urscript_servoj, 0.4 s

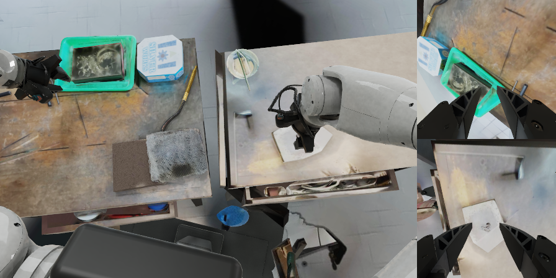R joints 15 -56 -57 -94 38 20 38, 399 -213 76, 0 1 -100, 96 28 0, 55. L joints 37 -1 -9 -94 24 -26 -35, 378 441 106, 32 -16 -94, -71 61 -34, 39. Camera 109 -31 874, 26 6 -96, 23 -97 0
servoj([0.2690, -0.9747, -1.0023, -1.6467, 0.6718, 0.3506, 0.6630]) # right
rq_move(98) # right
servoj([0.6464, -0.0184, -0.1637, -1.6493, 0.4267, -0.4527, -0.6159]) # left
rq_move(144) # left

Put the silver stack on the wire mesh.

servoj([0.1824, -0.9589, -1.0055, -1.5459, 0.6273, 0.2914, 0.6499]) # right
rq_move(96) # right
rq_move(142) # left
